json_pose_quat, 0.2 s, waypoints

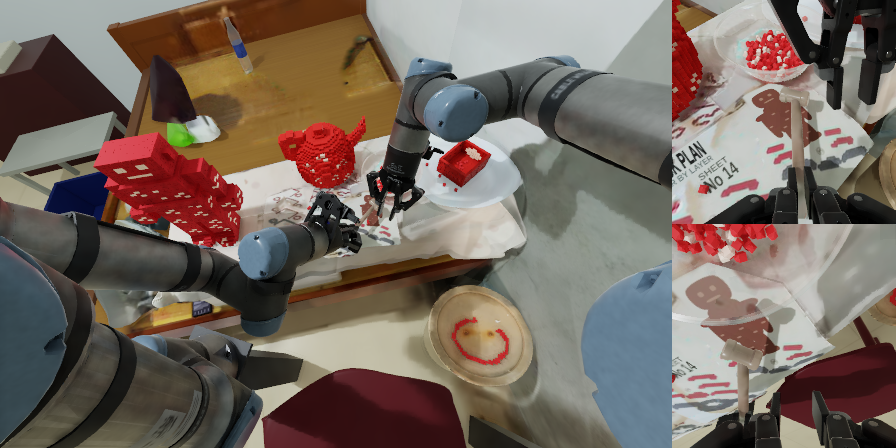R 449 75 79, -48 13 -87, -27 -96 0, 29. L 399 149 56, 59 -27 -76, -40 -91 1, 10. Camera 121 27 654, 42 25 -88, 27 -95 -14
{"right": {"position": [0.449, 0.075, 0.079], "rotation": [0.033, -0.958, 0.132, 0.254], "gripper": 0.029}, "left": {"position": [0.399, 0.149, 0.056], "rotation": [0.074, 0.919, -0.193, 0.336], "gripper": 0.010}}

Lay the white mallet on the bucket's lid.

{"right": {"position": [0.455, 0.083, 0.083], "rotation": [0.045, -0.950, 0.176, 0.253], "gripper": 0.030}, "left": {"position": [0.401, 0.146, 0.056], "rotation": [0.080, 0.914, -0.213, 0.335], "gripper": 0.000}}
